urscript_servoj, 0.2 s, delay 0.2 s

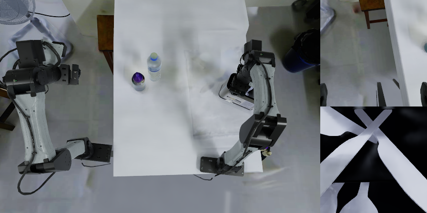R joints -1 110 99 -81 3 107, 354 -322 150, -3 -5 -100, -95 30 1, 82. L joints 13 76 98 -84 6 12, 271 357 318, 47 0 -88, 0 -100 0, 98. Camera 2 0 1081, 23 0 -97, 11 -99 2
servoj([-0.0147, 1.9155, 1.7243, -1.4095, 0.0454, 1.8652]) # right
rq_move(41) # right
servoj([0.2285, 1.3332, 1.7103, -1.4700, 0.1031, 0.2088]) # left
rq_move(0) # left

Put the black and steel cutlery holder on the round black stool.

servoj([-0.3927, 1.8645, 1.7237, -1.4120, 0.0566, 1.3528]) # right
rq_move(148) # right
